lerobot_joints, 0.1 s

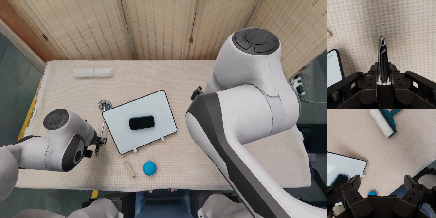R joints 16 -41 -3 -151 -2 110 14, 324 -176 332, -1 0 -100, -70 -71 1, 80. L joints -17 -11 27 -173 17 162 138, 301 274 79, 0 0 -100, 16 99 0, 16. Camera 130 -30 870, 38 0 -92, -4 -100 -1
{"right_j1.pos": 16.0, "right_j2.pos": -40.8, "right_j3.pos": -2.7, "right_j4.pos": -151.2, "right_j5.pos": -1.9, "right_j6.pos": 110.2, "right_j7.pos": 14.3, "right_grip.pos": 94, "left_j1.pos": -17.2, "left_j2.pos": -11.5, "left_j3.pos": 27.0, "left_j4.pos": -173.0, "left_j5.pos": 17.1, "left_j6.pos": 162.0, "left_j7.pos": 137.7, "left_grip.pos": 19}

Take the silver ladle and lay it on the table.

{"right_j1.pos": 16.0, "right_j2.pos": -40.8, "right_j3.pos": -2.7, "right_j4.pos": -151.2, "right_j5.pos": -1.9, "right_j6.pos": 110.2, "right_j7.pos": 14.3, "right_grip.pos": 95, "left_j1.pos": -11.4, "left_j2.pos": -20.7, "left_j3.pos": 28.5, "left_j4.pos": -174.1, "left_j5.pos": 21.9, "left_j6.pos": 154.0, "left_j7.pos": 141.6, "left_grip.pos": 0}
